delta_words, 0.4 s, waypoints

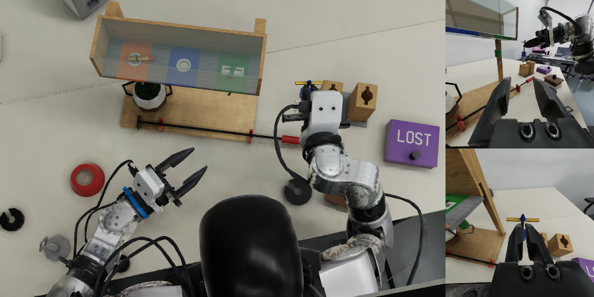R 149 906 357, -7 34 94, 100 -1 8, 4. L -47 952 241, 79 -7 61, 61 -1 -79, 34. Camera 1085, 0 96 27, 100 0 0

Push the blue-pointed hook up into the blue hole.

R left 77 down 10 near 38 ccw 14 close 4 L right 32 down 16 away 24 tipaway 2 ccw 9 tipright 1 open 1
